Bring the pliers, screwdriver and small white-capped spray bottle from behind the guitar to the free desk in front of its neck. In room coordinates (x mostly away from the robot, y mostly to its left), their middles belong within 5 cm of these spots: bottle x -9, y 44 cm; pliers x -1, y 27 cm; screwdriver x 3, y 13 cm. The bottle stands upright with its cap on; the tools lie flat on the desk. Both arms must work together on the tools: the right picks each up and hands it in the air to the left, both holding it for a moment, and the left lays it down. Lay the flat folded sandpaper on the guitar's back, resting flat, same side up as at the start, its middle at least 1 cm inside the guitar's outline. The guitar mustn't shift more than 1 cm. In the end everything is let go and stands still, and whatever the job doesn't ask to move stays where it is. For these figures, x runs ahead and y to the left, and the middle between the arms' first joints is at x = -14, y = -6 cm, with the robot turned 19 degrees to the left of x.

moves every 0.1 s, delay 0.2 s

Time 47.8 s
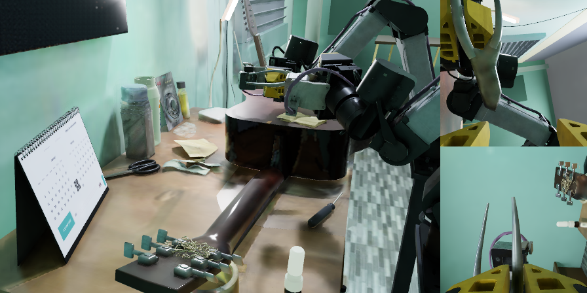C522 R526545465462491408492599494010 L549537454483474595503404474049

R507467500499502515491
R506469500500502514491
R506473500500502512491
R505477500500502509491
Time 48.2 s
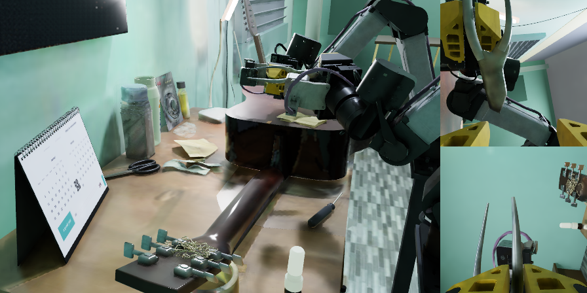C522 R527543465462489408487599493010 L549537454483474595503404474049

R504483500500501507491
R501492500500501503491
hold
R498502500
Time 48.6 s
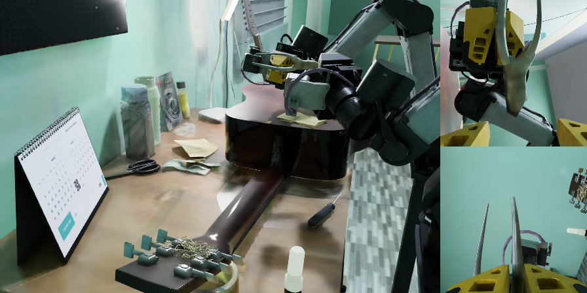C522 R529536465462485408478597494010 L549537454482474595503404474049

R498502500
R498502500
R499502500
hold
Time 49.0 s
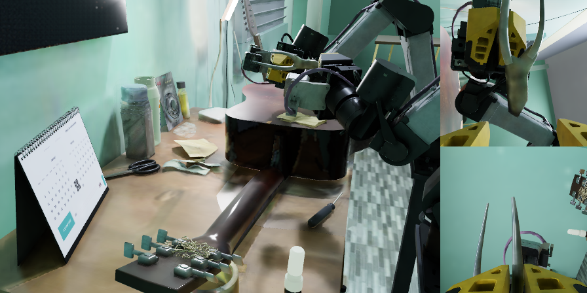C522 R528536465462485409478597493010 L549537454482474595503404474049

hold
hold
hold
hold
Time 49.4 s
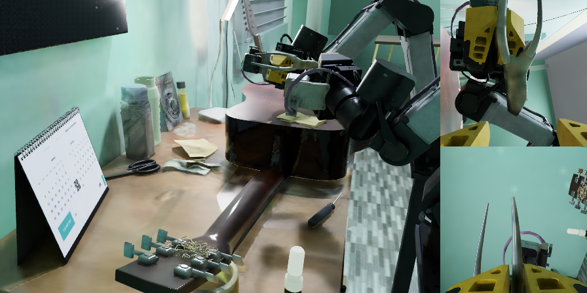C522 R528537465462486409480598493010 L549537454482474595503404474049

L499500504499499501500
L497499508499498501500
L495498517497496502500
L491496525497495503500
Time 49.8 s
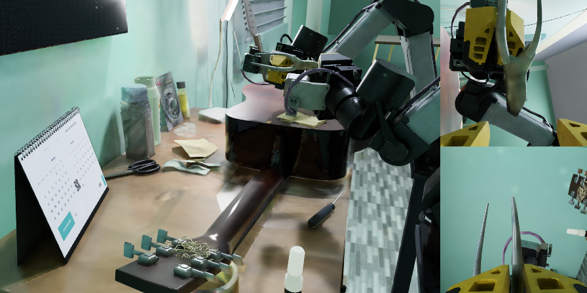C522 R528537465462486409479598494010 L549537455482474595503403474049

L488492527497494504493
L485492526498493504493
L486495519498494503500
L489496514498496502500
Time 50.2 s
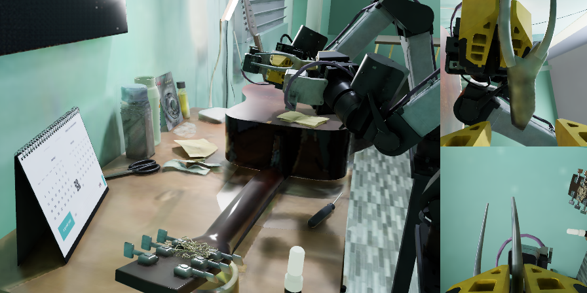C522 R528537465462486409479598494010 L548536462480476595504403476043

L492496507499497502500
L495494505500498503500
L496495504500499503492
L497495505500500503492
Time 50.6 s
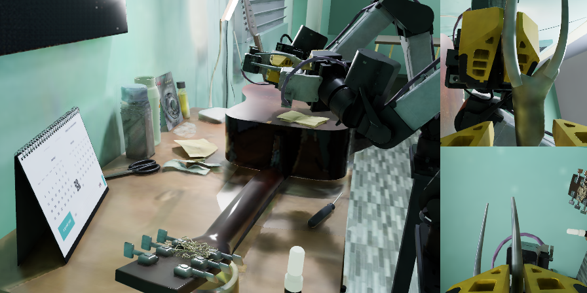C522 R528537465462486409479598494010 L546537464477477595505403478043

L498495505500500503484
L498494504500500503484
L499496503500500502484
L499500502499501501485
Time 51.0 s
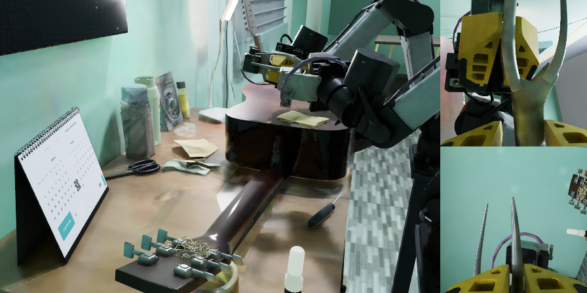C522 R528537465462486409479598494010 L546535465477476594507403477023

L500500502499501501486
L500500502499500500492
L500500501499500500492
L500500500499500500492
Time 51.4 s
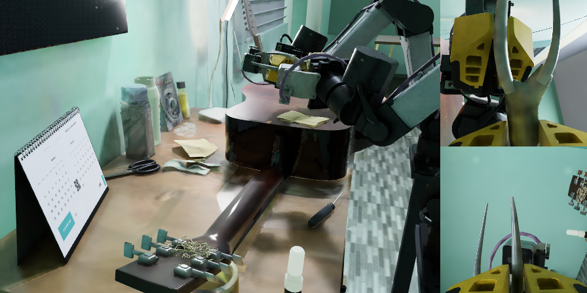C522 R528537465461486409479598494010 L545535465477477594507403478022

R501500498
R501500498
R501500498
R501500498
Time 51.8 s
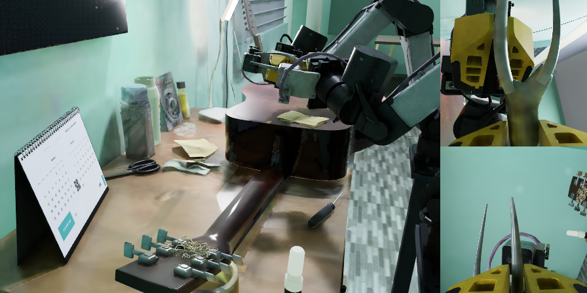C522 R528537465461486409479598493010 L545535466477477595508403478022

R501500498
R501500498
R501500498
hold
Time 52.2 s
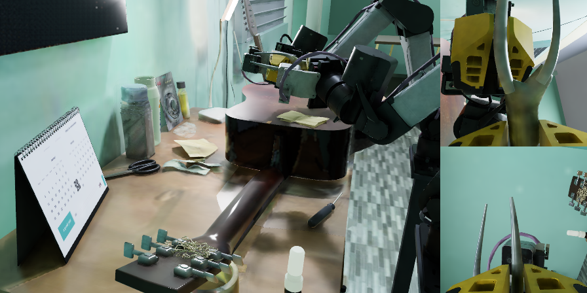C522 R528537465461486409480598493010 L545535465477478595507403479022

hold
R501500499501499501516
R501500499501499501516
R501500499500499501513
R499501504 L501496499
R498502506 L501496499
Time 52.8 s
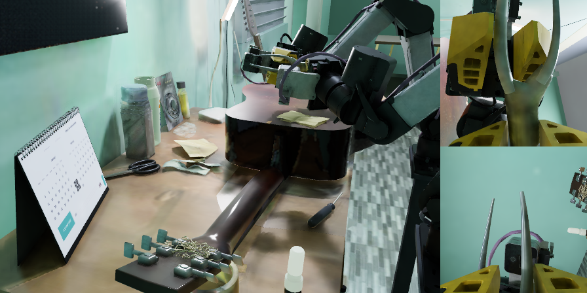C522 R529536463464486408479597493024 L545536466476479595506402480022

R498502505 L501497499
R499502508 L501497499
R499503512 L501498499
R501503520 L501500496498500502490
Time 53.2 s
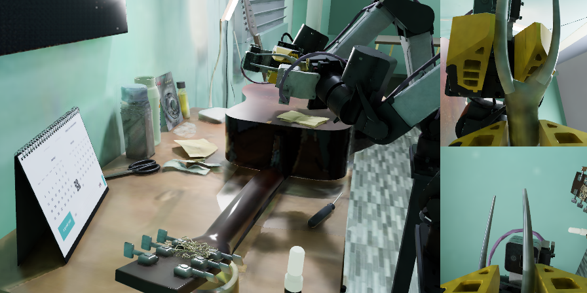C522 R529535463464485408477597494024 L545536466477478595507402479022

R502503525500501497500 L502502492495501504490
R501504524499501497500 L503508483487501508490
R501506519499500496500 L503513475481501511490
R500508509499499495500 L505518471476501515490
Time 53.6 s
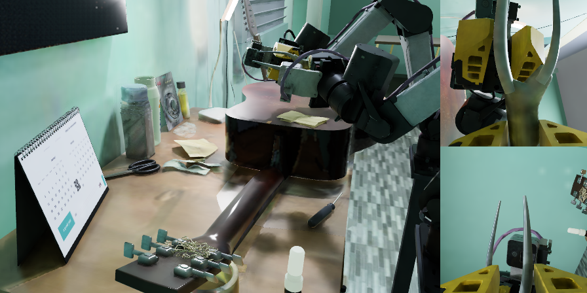C522 R530534470462485409475597494024 L546535463478480596509402482022

R498510504499499494500 L507523471472503516490
R496511503499500494500 L506530472470503515490
R495512503499500494500 L506536471469504514490
R494512503498500494500 L506540470470504513490
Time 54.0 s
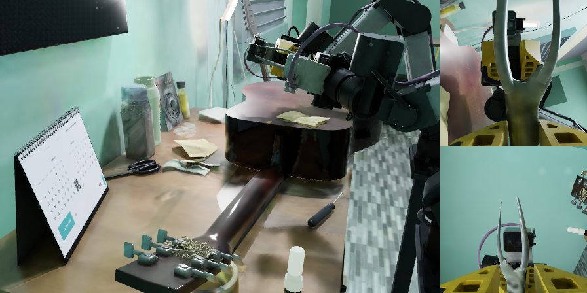C522 R531533472464485408474596495024 L546536453476497597527404503022

R494511503498501494500 L507540469471505514490
R494510503499501495500 L508538469473507514490
R496506502499501496500 L509535470475508515490
R497504502499501497500 L509534471477510515490
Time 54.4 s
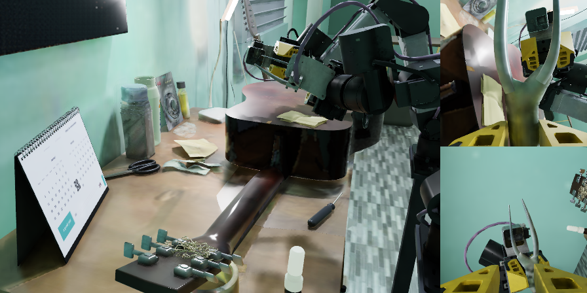C522 R531535472464485408476597494024 L543545442472521594540414531022

R498503501 L510534472478511515490
R498503501 L510531472478513515490
R499502500 L510528472479515516490
L508528469477517517490
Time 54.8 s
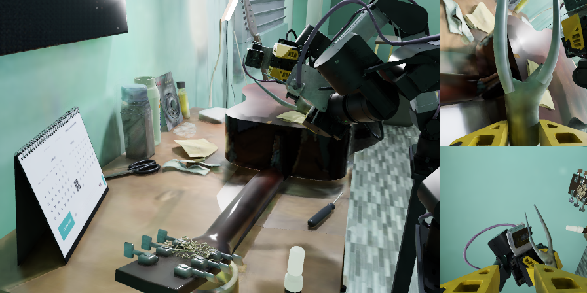C522 R530535472463486408478597494024 L542555432471539587552429549022

L507532466476518517490
L506538460471521518490
L506542456468523519490
L504549451462526518490
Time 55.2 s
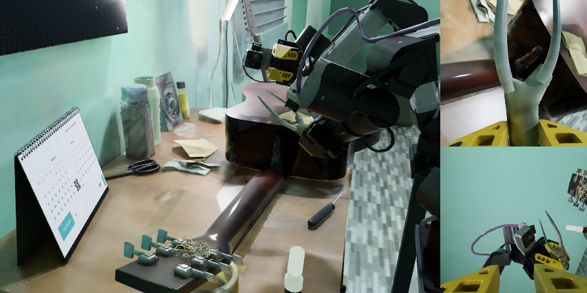C522 R530536472463486408479598493024 L539564421473556579567452556022

L503554449458527517490
L502560450455528513490
L501565451453527509490
L504569460456522501490
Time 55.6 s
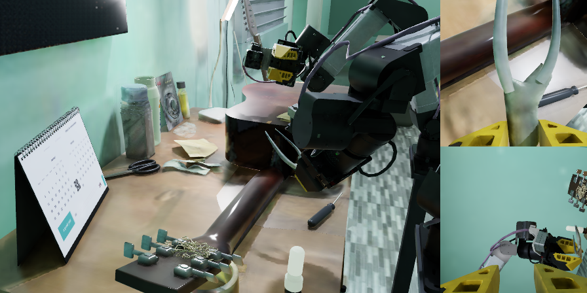C522 R530536472462486408479598493024 L537579405475578557585490552022

L505568468459518495490
L507554480470512492490
L509543485479507490490
L511529489488502490490
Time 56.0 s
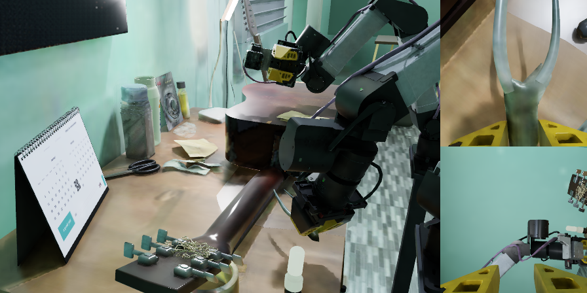C522 R530536472462486409479598493024 L537599396483595525594507534022

L516523494494501489490
L518517498498501489490
L520514501500501489490
L520510502500501490490
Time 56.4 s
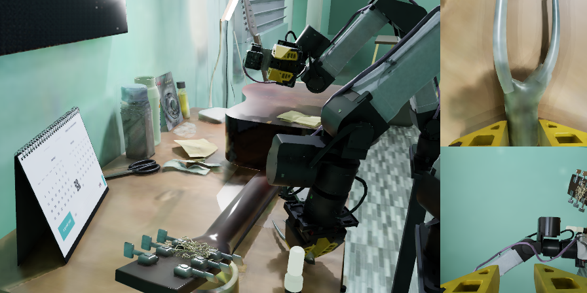C522 R530536472462486409479598493024 L535605393487598515594508532022

L519508503501501491490
L518507503501501492490
L518507503501501492490
L519507503501501492490
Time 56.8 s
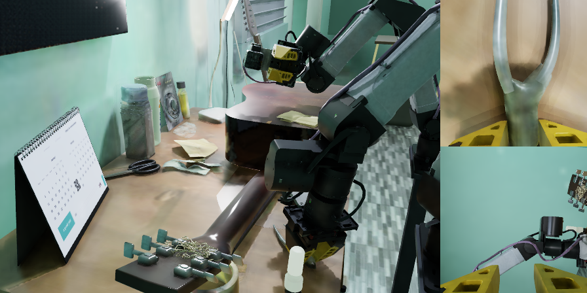C522 R530536472462486409479598493024 L536606393488598515595507532022

L519507504501501492490
L518506503501501492490
L516505503501501493490
L515505502501500493490
L514504501500500494490
L511503500500500495490
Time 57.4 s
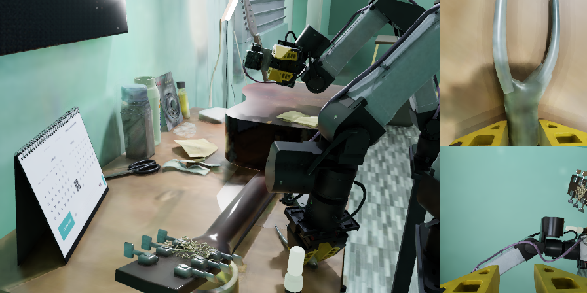C522 R530536472462486409479598493024 L537606394491598516595504532022

L510503499499500496490
L507502499499500497490
L505502498
L505502498
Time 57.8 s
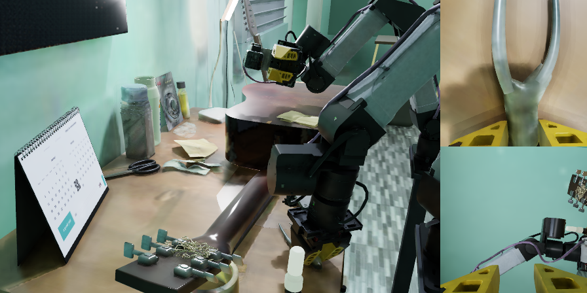C522 R530536472462486409479598493024 L539607394493598517595501532022

L505502498499500498522
L505502499499500498522
L504502499499500498516
L504502500
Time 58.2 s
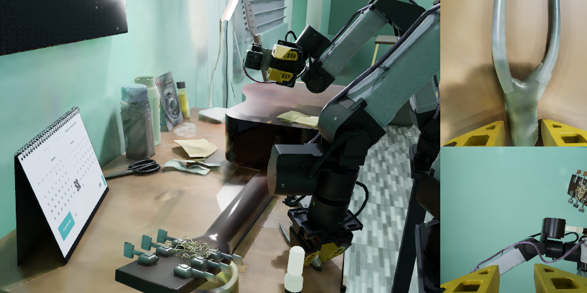C522 R530536472462486409479598493024 L539607394493598516595501532041

L504502500
L503502501
L503496501
L503490501
L503476500
L500462499
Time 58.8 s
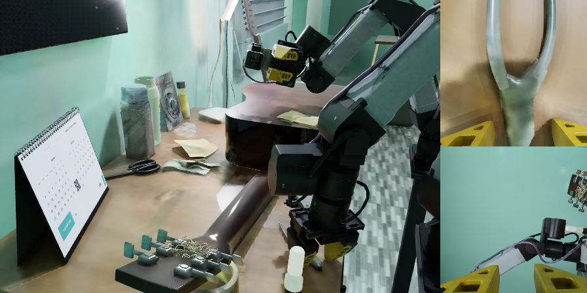C522 R530536472462486409479598493024 L541607394496599515595499531043

L495448498501500505500
L490440496501500509500
L493441496502500509500
L499444495502499507500
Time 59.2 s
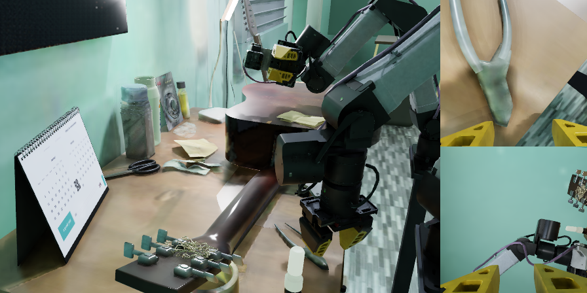C522 R530536472462486409479598493024 L545597393502599514595494530043

L498454496502499507500
L496462498502500507500
L492474499502500508500
L487481499502499509500
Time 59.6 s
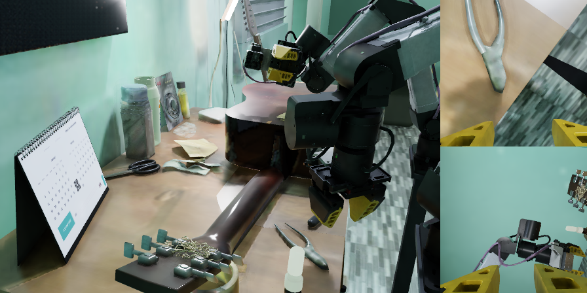C522 R530536472462486409479598493024 L549585392503599515595493530043

L483485499501499510500
L480485499501499512500
L478485499501499512500
L477486498501499513500
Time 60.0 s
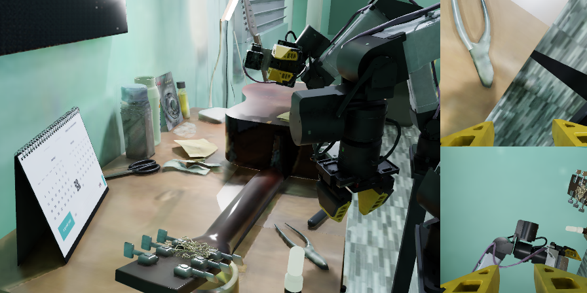C522 R530536472462486409479598493024 L551584392506599515595489530043

L480488499501499511500
L485493500501499508500
L490496502502499505500
L494499502502500503500
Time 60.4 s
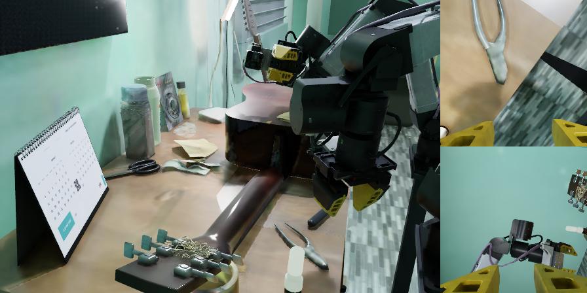C522 R530536472462486409479598493024 L547580391498599514595498531043

L497499502
hold
hold
hold
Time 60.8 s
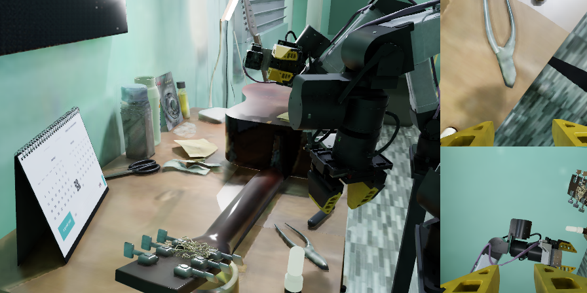C522 R530536472462486409479598493024 L546580392495599516595500531043

hold
hold
hold
hold
